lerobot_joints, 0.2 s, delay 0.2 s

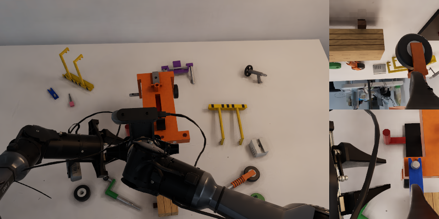R joints 64 108 -104 -31 68 67, 310 67 205, 56 7 -82, 5 -100 -5, 25. L joints -5 96 -55 -65 54 -59, 341 125 118, 23 -74 -64, 97 22 9, 30. Camera 15 26 813, 54 -2 -84, -3 -100 0
{"right_j1.pos": 64.2, "right_j2.pos": 108.1, "right_j3.pos": -104.2, "right_j4.pos": -30.9, "right_j5.pos": 68.4, "right_j6.pos": 67.2, "right_grip.pos": 25, "left_j1.pos": -4.5, "left_j2.pos": 96.0, "left_j3.pos": -54.9, "left_j4.pos": -65.2, "left_j5.pos": 54.3, "left_j6.pos": -59.0, "left_grip.pos": 30}

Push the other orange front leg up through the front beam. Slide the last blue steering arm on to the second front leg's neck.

{"right_j1.pos": 58.4, "right_j2.pos": 98.5, "right_j3.pos": -92.6, "right_j4.pos": -23.2, "right_j5.pos": 68.0, "right_j6.pos": 70.0, "right_grip.pos": 33, "left_j1.pos": -5.5, "left_j2.pos": 96.4, "left_j3.pos": -62.1, "left_j4.pos": -46.5, "left_j5.pos": 49.4, "left_j6.pos": -64.3, "left_grip.pos": 30}
